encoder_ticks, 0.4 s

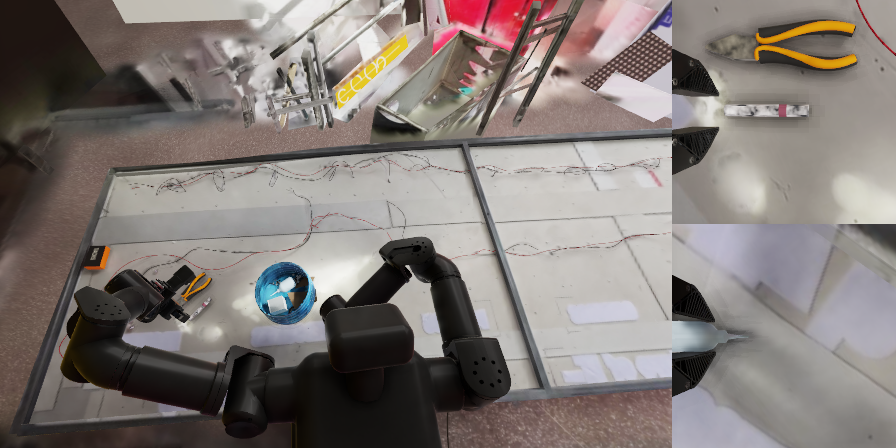R joints -85 -1 113 -127 -84 77 -15, 132 6 17, 0 0 -100, 81 59 -1, 27. L joints 23 120 -27 -100 69 20 -26, 278 576 55, 0 0 -100, -67 -75 0, 28. Camera -21 60 1229, 48 -3 -88, -5 -100 1
1078,2041,3336,607,1095,2920,1872,27,2311,3409,1741,913,2829,2280,1756,28

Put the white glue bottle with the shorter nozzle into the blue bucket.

1054,2038,3297,594,1050,2938,1868,0,2311,3409,1741,913,2829,2280,1756,28
